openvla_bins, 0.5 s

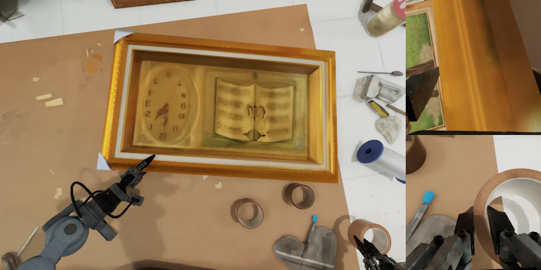R 488 324 598, -6 -50 86, 99 -10 2, 16. L -162 80 626, 65 -63 42, -25 35 90, 86. Camera 701, 1 -8 -100

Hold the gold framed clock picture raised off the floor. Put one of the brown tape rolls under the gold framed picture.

95 93 121 128 127 105 0 130 127 97 117 137 124 108
